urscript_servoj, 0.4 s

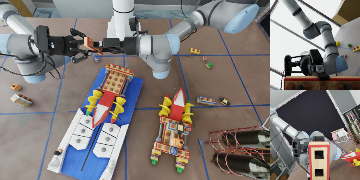R joints 42 -63 79 32 124 59, 410 -120 306, -6 99 -12, 87 -1 -50, 32. L joints -33 -140 -65 -200 -117 40, 413 -106 307, -7 -99 -12, -49 14 -86, 85. Camera 795 8 705, -42 7 -91, 6 100 5
servoj([0.7354, -1.1057, 1.3774, 0.5585, 2.1636, 1.0247]) # right
rq_move(162) # right
servoj([-0.5705, -2.4493, -1.1308, -3.4976, -2.0483, 0.6968]) # left
rq_move(8) # left

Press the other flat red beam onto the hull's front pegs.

rq_move(254) # right
servoj([-0.5688, -2.4505, -1.1287, -3.4976, -2.0479, 0.6971]) # left
rq_move(123) # left
